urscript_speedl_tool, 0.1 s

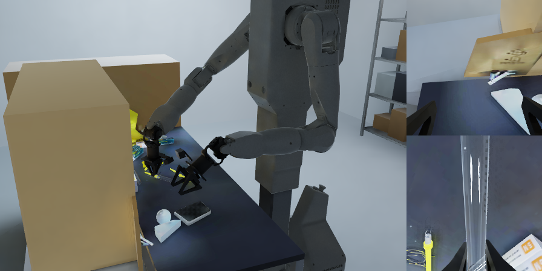R -236 801 1668, 0 100 1, -52 1 -85, 18. L -90 644 1225, -72 59 -35, -34 14 93, 89. Base. Camera 869, 0 34 94, 100 0 0

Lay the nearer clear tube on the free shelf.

speedl(in_tool([0.226, 0.173, -0.012, 0.02, 0.04, -1.34]), a=5) # right
rq_move(242) # right
speedl(in_tool([0.000, 0.000, 0.000, 0.00, 0.00, 0.00]), a=5) # left
rq_move(2) # left
set_base([0.000, 0.000, 0.00])
